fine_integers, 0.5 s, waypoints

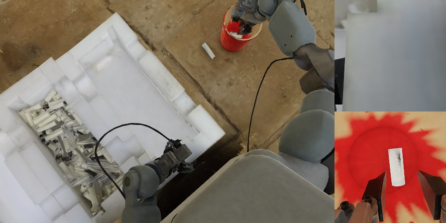R 429 -611 75, 21 3 -98, 57 -82 10, 36. L 180 -104 166, -4 -64 -76, -100 4 2, 83. Camera 143 30 1331, 16 -14 -98, -65 -76 0
42873,-61127,7481,29408,9366,3233,3635,18023,-10440,16556,17690,-18394,6317,8296

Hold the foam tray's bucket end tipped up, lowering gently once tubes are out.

42788,-60763,14357,29246,9513,3175,3640,18574,-10285,16598,17799,-18412,6416,7470
